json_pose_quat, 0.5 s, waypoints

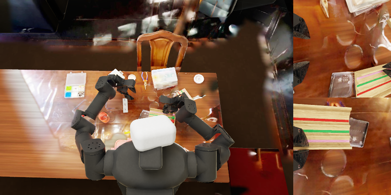R 371 -101 68, 5 38 -93, 99 -12 0, 5. L 478 121 87, -12 -49 -87, -97 22 0, 44. Camera -5 8 1345, 35 1 -94, 2 -100 -1
{"right": {"position": [0.371, -0.101, 0.068], "rotation": [0.129, -0.735, -0.650, -0.145], "gripper": 0.005}, "left": {"position": [0.478, 0.121, 0.087], "rotation": [0.203, 0.602, -0.756, 0.159], "gripper": 0.044}}

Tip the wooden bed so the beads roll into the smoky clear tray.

{"right": {"position": [0.371, -0.095, 0.060], "rotation": [0.099, -0.740, -0.657, -0.107], "gripper": 0.000}, "left": {"rotation": [0.203, 0.603, -0.755, 0.159], "gripper": 0.045}}
